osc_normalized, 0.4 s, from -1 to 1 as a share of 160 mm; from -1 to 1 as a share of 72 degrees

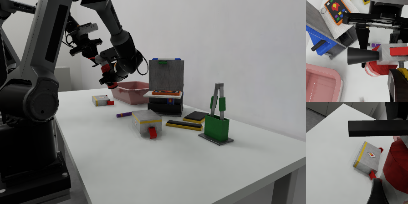R 309 76 149, 4 94 -35, 93 9 35, 43. L 265 104 223, 41 -50 -76, -91 -22 -35, 4. Camera -6 -723 243, 53 82 -22, 84 -55 0

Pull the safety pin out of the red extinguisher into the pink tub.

[-0.005, 0.002, -0.002, 0.000, 0.000, 0.000, 1.00, -0.026, 0.064, -0.002, 0.000, 0.000, 0.000, 1.00]
